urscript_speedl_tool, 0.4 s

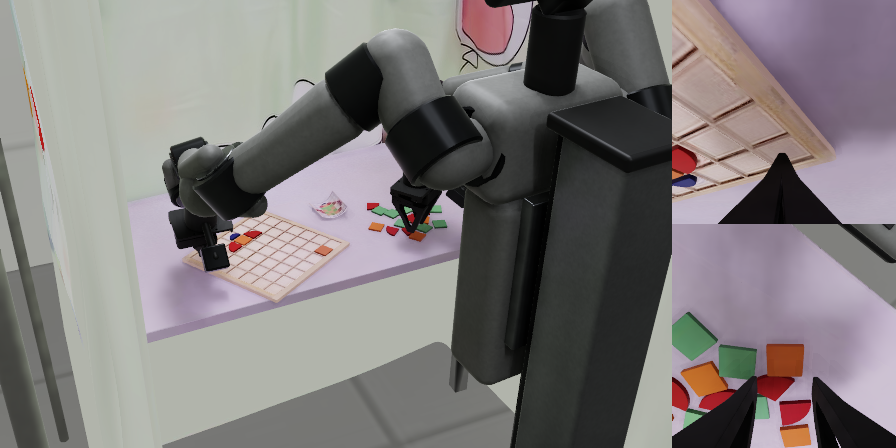R 151 836 1372, 0 100 1, -52 1 -85, 35. L -249 849 1296, -14 93 33, -92 0 -39, 0. Camera 867, 0 52 85, 100 0 0

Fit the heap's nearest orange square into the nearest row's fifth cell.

speedl(in_tool([0.000, 0.000, -0.001, 0.00, 0.00, 0.00]), a=5) # right
rq_move(154) # right
speedl(in_tool([0.000, -0.001, 0.000, 0.00, 0.00, 0.00]), a=5) # left
rq_move(255) # left
